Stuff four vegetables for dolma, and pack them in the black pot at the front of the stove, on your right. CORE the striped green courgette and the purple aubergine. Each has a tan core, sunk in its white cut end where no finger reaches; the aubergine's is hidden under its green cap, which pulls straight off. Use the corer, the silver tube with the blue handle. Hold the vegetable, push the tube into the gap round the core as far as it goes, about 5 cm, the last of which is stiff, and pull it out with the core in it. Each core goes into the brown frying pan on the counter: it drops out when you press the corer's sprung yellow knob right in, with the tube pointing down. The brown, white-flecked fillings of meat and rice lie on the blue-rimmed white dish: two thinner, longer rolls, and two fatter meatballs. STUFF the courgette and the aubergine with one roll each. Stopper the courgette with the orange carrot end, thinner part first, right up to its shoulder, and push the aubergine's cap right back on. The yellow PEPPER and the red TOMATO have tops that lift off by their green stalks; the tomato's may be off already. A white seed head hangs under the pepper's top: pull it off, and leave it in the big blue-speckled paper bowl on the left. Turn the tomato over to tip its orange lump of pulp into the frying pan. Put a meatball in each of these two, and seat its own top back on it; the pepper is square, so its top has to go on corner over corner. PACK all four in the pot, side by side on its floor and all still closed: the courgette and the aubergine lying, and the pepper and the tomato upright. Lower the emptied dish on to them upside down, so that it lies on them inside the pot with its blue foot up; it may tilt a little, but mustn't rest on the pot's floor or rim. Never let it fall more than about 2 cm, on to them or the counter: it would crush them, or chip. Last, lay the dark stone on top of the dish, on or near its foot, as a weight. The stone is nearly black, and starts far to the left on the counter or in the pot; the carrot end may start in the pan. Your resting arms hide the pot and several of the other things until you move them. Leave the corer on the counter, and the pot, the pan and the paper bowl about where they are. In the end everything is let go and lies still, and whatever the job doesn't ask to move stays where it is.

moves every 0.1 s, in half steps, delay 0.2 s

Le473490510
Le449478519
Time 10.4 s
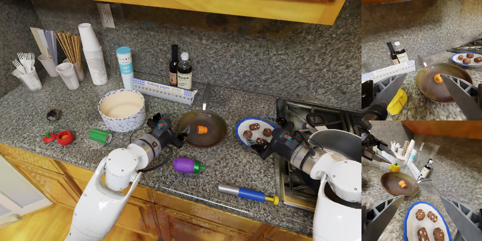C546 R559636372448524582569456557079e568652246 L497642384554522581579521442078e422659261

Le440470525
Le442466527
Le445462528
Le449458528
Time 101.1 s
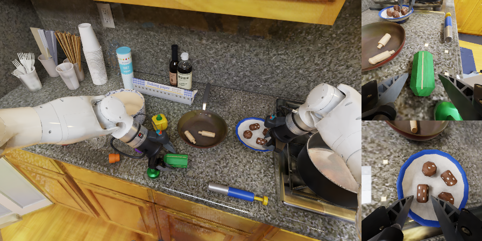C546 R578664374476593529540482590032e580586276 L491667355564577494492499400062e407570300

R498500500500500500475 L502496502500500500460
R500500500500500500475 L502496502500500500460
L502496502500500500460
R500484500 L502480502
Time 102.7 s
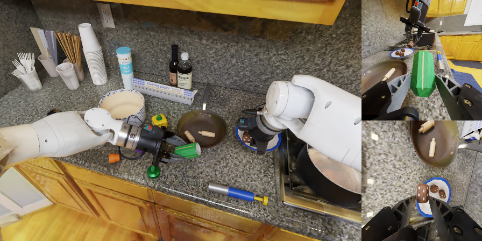C546 R558645363502592539515461591026e587565263 L503650353594534490488505401046e400583300

R442462476513484475490 L510494500499500488490
R443464475513484475490 L506492501501500494490
R443464475511484475490 L502496502
R446464479511486477490 L502496502
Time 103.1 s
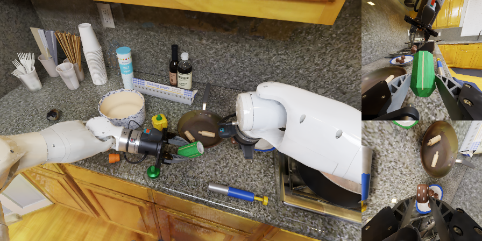C546 R546639358513587547499453588026e583559262 L505649352597521489488505401046e401589301

R448466479509486477490 L502496502
R453470482510488479490 L502496502
R458474485508490482490 L502496502
R474484491506492489490 L502496502
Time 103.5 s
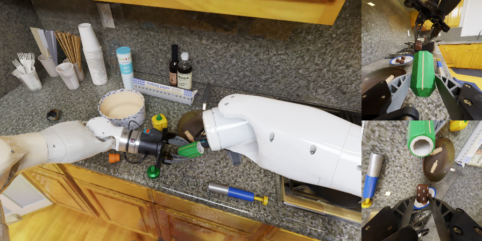C546 R536633353522581554483449584026e577553262 L505649352597521489488506401046e401589301

R478490494504494491490 L502496502
R477492497504496491490e467476501 L502496502
R474494495503496493490e466476501
R485498499503498495490
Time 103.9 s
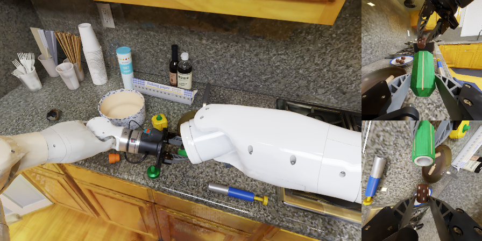C546 R529631351526578558475448581026e571549263 L506649352597521489488506401046e401589301

R490504502
R488508501
R488508501e479490505
R488506503e476488503
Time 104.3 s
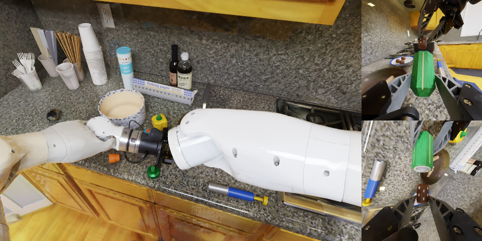C546 R527631350527576559473447581026e567546264 L506648352597520489488506401046e402589301

R495502505
R497502505
hold
Re490494500
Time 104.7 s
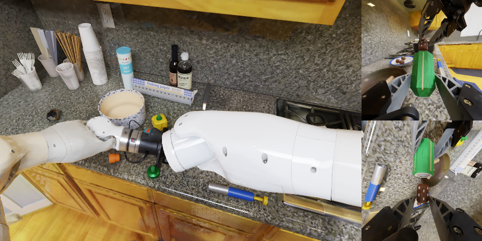C546 R524632350527576559473447581026e564545265 L506648352597520489487506401046e402589301

Re491494498
R503496503
R503496503
R503496503
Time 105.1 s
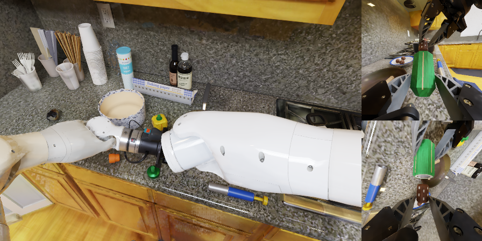C546 R524633350527577559473448581026e563545265 L506648352597520489487506401046e402589301

R503496503
R503496503
R503496503
R502498502
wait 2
R490504500499500496490
R480510500497500495490
R475516499
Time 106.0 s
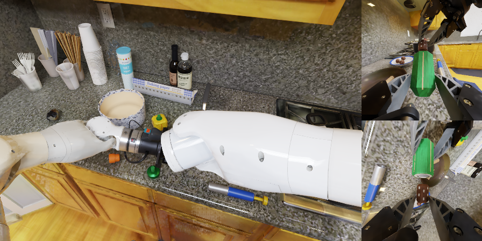C546 R524633351527576559473447581026e563545265 L506648352597520489487506401046e402589301

R476518501
R476520501e465494510
R476520503e462492506
R487512505
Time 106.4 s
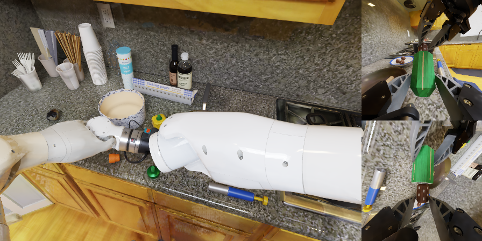C546 R520635351529576558472449581026e558545268 L506648352597520489487506401046e402589301

R486510503
R492506502500500498514
R494504501500498500511e489496498
R498502500500500500508
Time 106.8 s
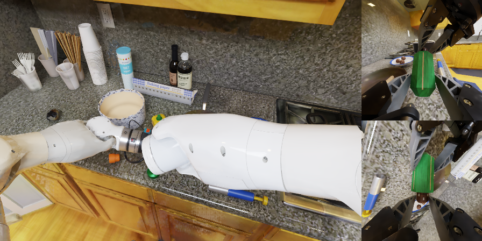C546 R517638352529576558472449581027e553544269 L506648352597520489488506401046e402589301

hold
hold
hold
R509490494
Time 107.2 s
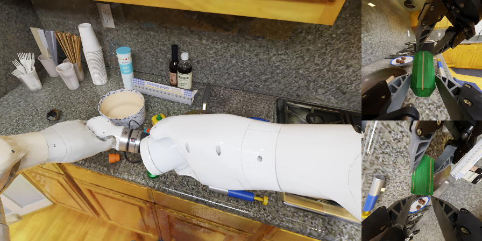C546 R516638352529576558471449581036e552543268 L506648352597520489488506401046e402589301

R518478490
R530462485
R537452482e517458445
R530458487e505462450
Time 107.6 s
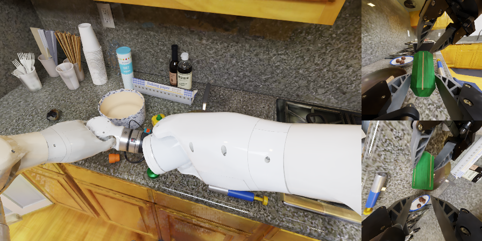C546 R518635350529576557472450582036e553542266 L506648352597520489488506401046e402589301

R523466493
R509484496
R503496497
hold
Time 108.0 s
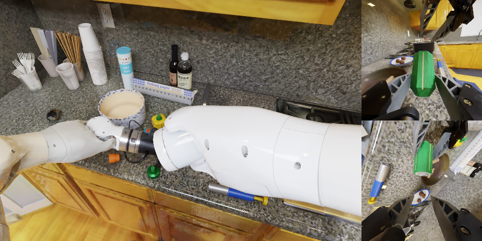C546 R524628348529576558472449581036e555536258 L506648352597520489488506401046e402589301

hold
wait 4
R502502500499504504538 L500500500496494501490
R505504497498508509538 L500500500494490501490
R509506494498516517523 L498504498491480504490
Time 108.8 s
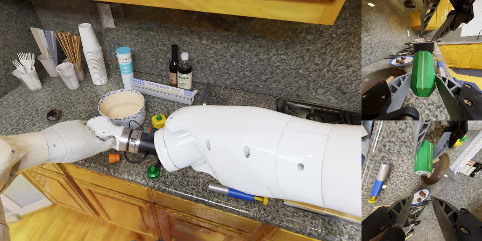C546 R524628348529576558472449581043e555536258 L506648352597520490488506401046e401589301

R508508492497522525505e521502493 L498506498487470505490
R508508492496526529500e521502491 L498506492482468504490
R517502494496528528500 L500506490482470504490
R518502496498528527500 L500504490483470506490
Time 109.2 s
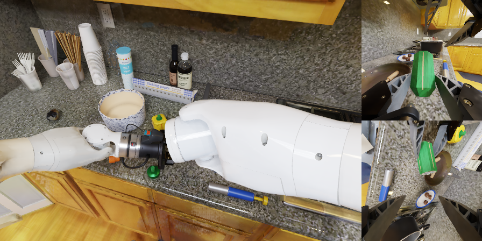C546 R525630345525582552489449585073e559537257 L506649353597522506506498400046e395586296

R513508493496528529500 L502504491483468506490
R510510490494526530500e526506488 L502502491484468503490
R512510491496526529500e521500483 L502504489484468503490
R520502496497528525500 L500506490482468504490
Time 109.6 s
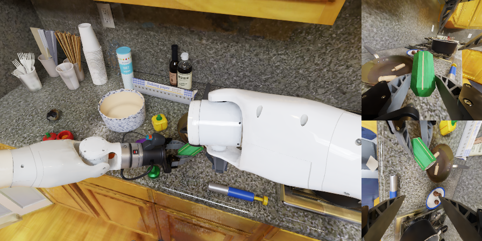C546 R528632343516589543520454586073e568540256 L505650353592528529533486407046e388583289

R517504492496528528500 L501504487482470504490
R515508493496528528500 L502504491485468505490
R514510491496528528500e524504480 L504504491485468505490
R512510491496528529500e515496474 L506502489484470503490
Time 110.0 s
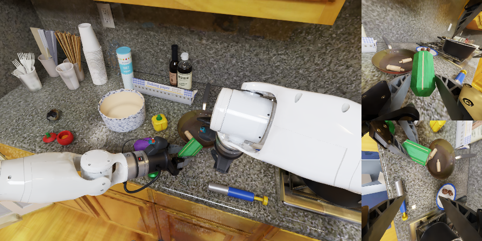C546 R532633341509591539542461582073e573542253 L505651353582535545554478419046e385583286

R521504493497528525500 L504502491484470503490
R519504492497528525500 L505500493484470503490
R516508488496528528500 L506502490484470503490
R516510488494528528500e512496473 L507502492485470505490
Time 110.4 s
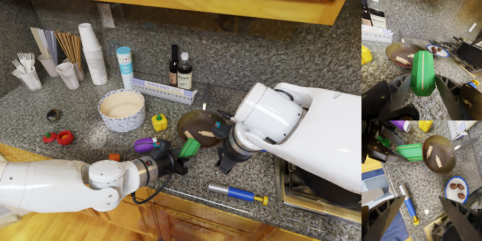C546 R534635339496593536567475570073e579543248 L504652352566545560575471441046e389580290

R516512490494528528500e504488471 L507502492485470505490
R521504491496524521500 L507500494486468503490
R517504492498520519500 L505502493484468503490
R509502494499514515500 L505502493484470503490
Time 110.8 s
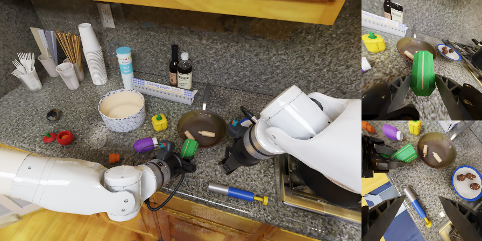C546 R536637337485593534581491558073e582544244 L504653352550554568587468462046e397577296

R505502497498510509500e489484488 L504500501487468505490
R504500499499504504500e478476493 L504502501485468505490
R506498501 L504500501486468503490
R505496503 L503498503486468503490
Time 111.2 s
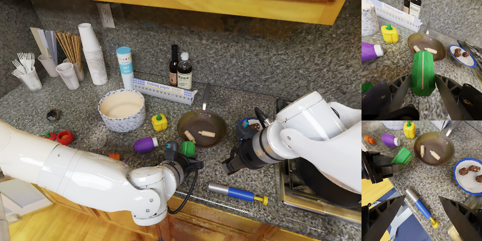C546 R538638336479591535586501550073e584544241 L504655350531564571594469488046e410575303

L504502501486470503490
Re481484498 L503512503490476502490
Re477480499 L500528502492482502490
R504498501 L498534502495488503490
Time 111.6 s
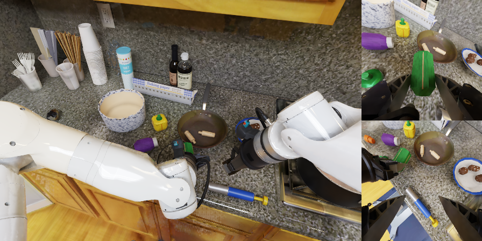C546 R538638336479591535586501550073e582542241 L504655349513571569595471512046e422573307

L498528502e519500504
L497524503
L495518505
Re484488499 L497518503
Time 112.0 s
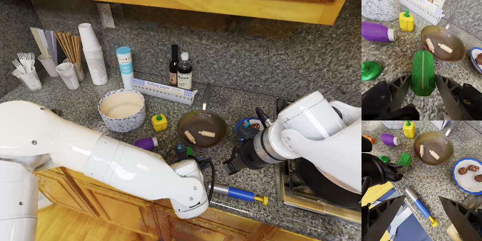C546 R538638336480592535586500550073e580540241 L505661349508574567594473519046e428575309

Re482486500 L496514501
L498514502
L499514504
L498516502
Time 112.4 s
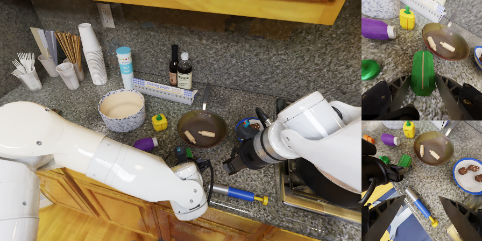C546 R538638336480592535586500550073e578538241 L505664349508574567594473519046e428576309

L498510502
L498506502
L497504503
L497502503
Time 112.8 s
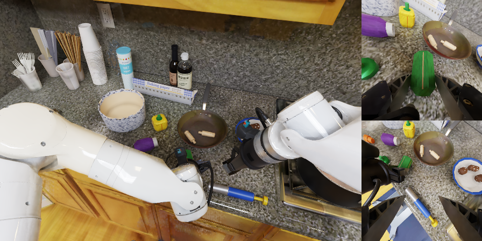C546 R538638336480592535586500550073e577538241 L505665349508574567594473519046e429577310

hold
hold
L498500502500500500518
L498500502500500500518
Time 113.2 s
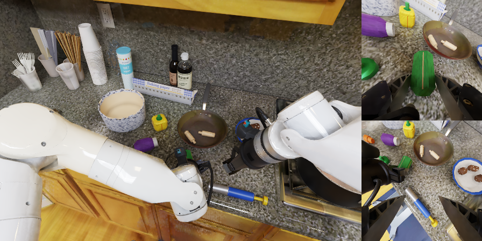C546 R538637336480592535586500550073e577538241 L504666349508574567594473519046e429577310

L500502500500500500515
hold
hold
hold
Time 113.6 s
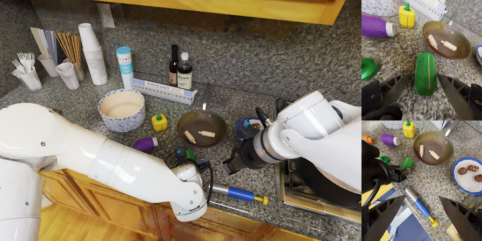C546 R538637336480592535586500550073e577538241 L504666350508574567594473519063e429577310

hold
L499486494
L497470488
L492446481500506498500
L485434479498510498500
L489454486498506500500
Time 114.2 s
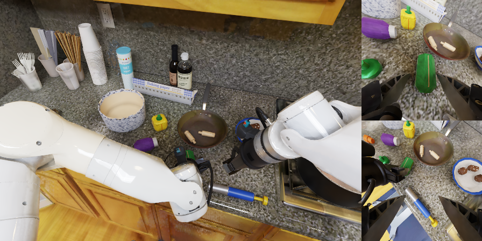C546 R538637336480592535586500550073e577538241 L504662348508574567594473519063e427575309

Re488490501 L474478495496518501491
Re485490499 L451490498492530502491
L435494504490532502495
L437496503490536502500
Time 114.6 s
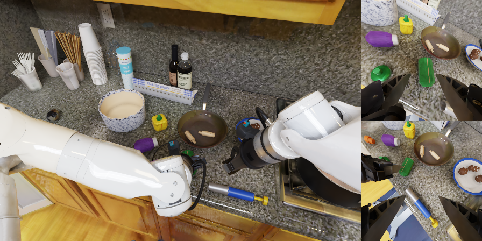C546 R538637336480592535586500550073e576538241 L497654346517577562596474506055e411573302

L432498507495534503500
L432498507498532502500
L431500505500532502500
L432500507502532502500
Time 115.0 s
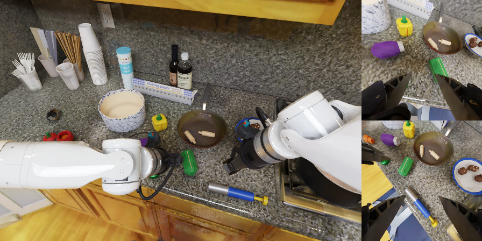C546 R538637336480592535586500550073e576537241 L484654347531580552595476481055e389578288

L432500507505532503500
L431498511509530502500
Re490492500 L430498509508528500500
Re488492501 L430500509506528501500
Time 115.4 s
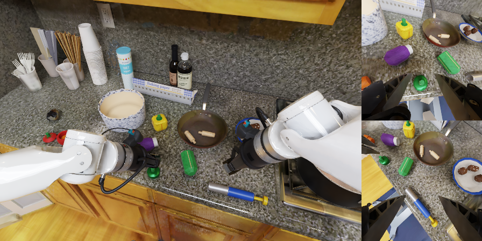C546 R538637336480592535586500550073e575537241 L470654349542578547587480456055e376587272

L431500511507530503500
L429500511507530503500
R482506504500506500500 L429496511508528500500
R467510507500510500500 L429496513508528500500
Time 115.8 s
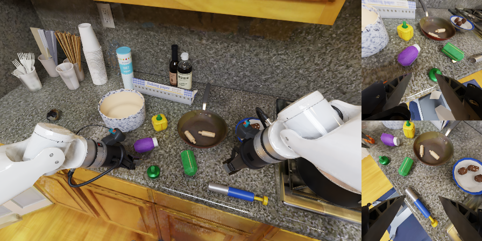C546 R538637336480592535586500550073e574536241 L458654350550577540576483437055e371594261

R444520504500512498500 L429496513508528500500
R434526506498514498500 L427496514510528498500
R429530503498514498500 L429498511511528495500
R432530507498516498500 L429498513511526494500
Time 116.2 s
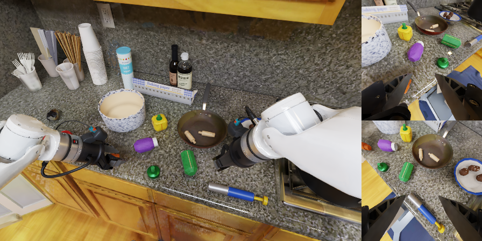C546 R531639338483591538591500541073e568534244 L445654351558575532559489420055e370597256

R435528502498514498500 L433500513510524492500
R438524505500512498500e459506536 L437500512512524489500
R444522506498512498500e469510535 L442504508510520490500
R447522503498510500500 L447506510508516490500
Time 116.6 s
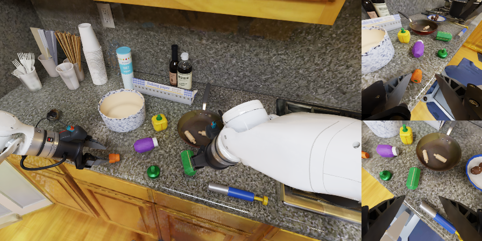C546 R518643340488591539595500530073e557532251 L432653353569568525539494408055e370597256

R467514501 L467504507505510495500
R475514499498504498500 L473508506503506497500
R477514505500508500500e504518526 L478504503505510493500
R474516502e515522530 L476506503503508495500
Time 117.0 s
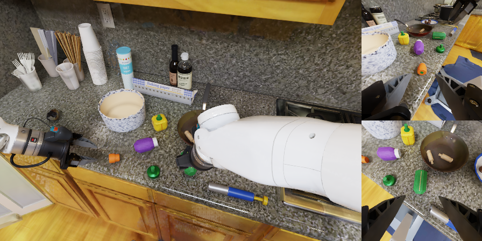C546 R510646342491591540597500523073e552534256 L424653355576562520527498404055e371595261

R479520498497502503500 L484512503
R488518501 L497514503500502498500
R492518502 L500516502
R494516499e525526523 L500516502
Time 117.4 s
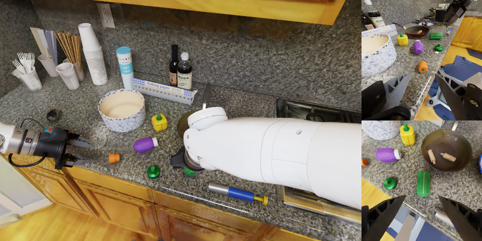C546 R506649343492591540598500520073e553537260 L421655355579559517522499402055e372593264

R496516499e534530525 L503512503
R492518500 L505510503
R496514499 L502508502
R498506500e515514511 L502504502
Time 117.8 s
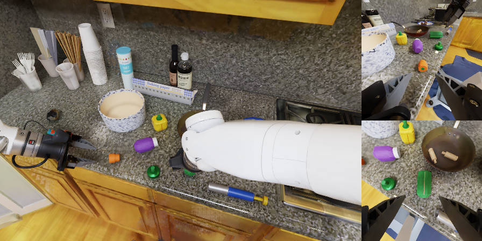C546 R505652343492591540598500519073e555540263 L422657355579559517522499402055e373593266

Re514512509
R495502497
hold
hold
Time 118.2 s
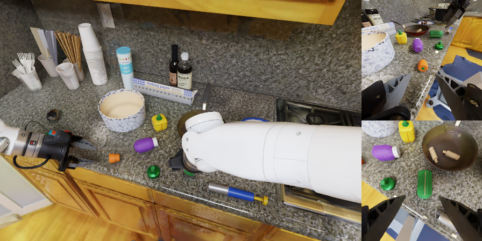C546 R505653343492591540598500519073e557542265 L422658355579559517522499402055e373593266

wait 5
R504514507500502498500 L509508502502498500500
R506524517 L518518506502496500500
R508542527500504500500e512540534 L532530505500494500500
R509554531e518554543 L541536508500494500500
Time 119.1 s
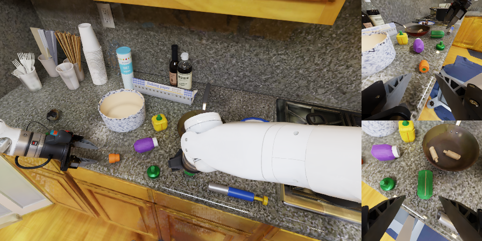C546 R505654344492592540598500519073e557543266 L423659356579559519523500403055e373593266

R500554520 L540532504
R496546517 L533526501
R497534513 L523518503
R500526508e512534520 L517514502
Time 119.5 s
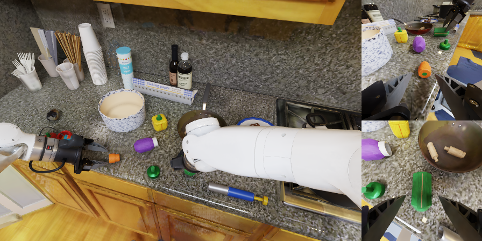C546 R506664350493591540598500518073e559552273 L431666358578559521526500404055e373593267

R501514506500500500460e515526513 L508508500500500500460
R497506503500502502460 L502504498500500500460
R498500502500502500460 L498500500500500500461
R498500500500500500460 L498500500500500500468
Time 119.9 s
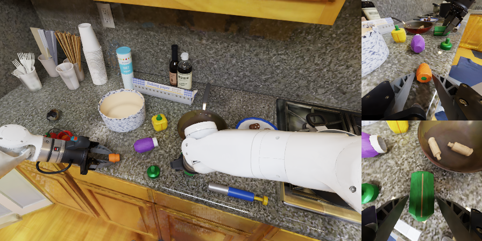C546 R506667351493591540598500518052e560556276 L434667359578559521526500403036e374593269

R498498500500500500460 L498500500500500500468
R498498500500500500460 L498500500500500500468
R498482502 L498484500
R498464502 L498468500
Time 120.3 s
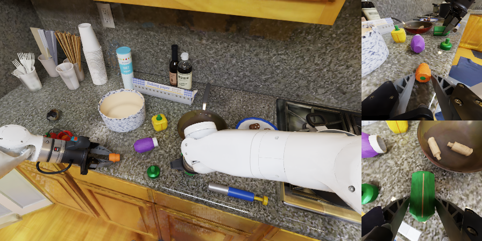C546 R506667351494592540598499517046e560555275 L434667359578558521526500403033e374593268

R501448506507492503490e534492478 L518444500501502504490
R504444507511484506490e553494472 L536432496499506506490
R506466501512476510490 L554436494499510506490
R506482499515470511490 L560452493498510511490
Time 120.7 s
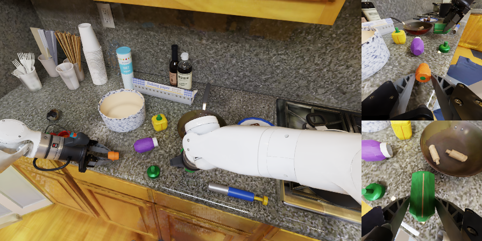C546 R506661351491591541597500522046e563555273 L435662358577561519525499403033e373592267

R511492495515468511490 L563460490497510513490
R513494495515468511490 L563460490496510511490
R515496495515470511490 L562462493496510511490
R515496495515470511490 L561464491499510513490
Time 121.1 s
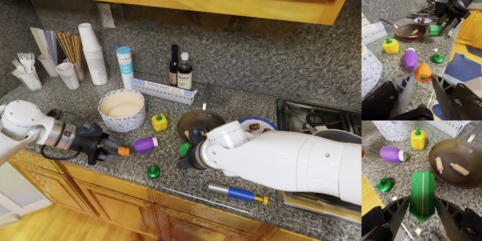C546 R506656351474584547589503545046e575556267 L447653356573568512519497402033e374589270

R513496493515468511490 L561464491499510513490
R513498495515468511490 L559464491497510513490
R513498495514470509490e540534477 L559462491496510511490
R516498499514470509490e535536480 L561462491496510511490
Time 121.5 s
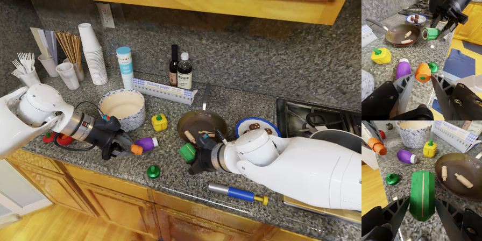C546 R507655350453575547573502569046e586562260 L460646353565576504512495401033e379583278

R512494499515468511490 L559466489497510513490
R516498499515470511490 L556466492497510513490
R518500498512470510490 L550466495496508511490
R518500496512470510490 L548468496498506509490
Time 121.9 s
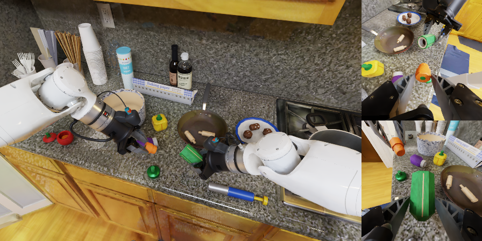C546 R508653349439566543556498583046e592567257 L471641351559581498506493400033e386576285

R516498499514470509490 L544472497498506509490
R516504499514470507490 L538476496498506509490
R511506502507482505490 L522482499
R506502501505486505490e502524508 L520490500
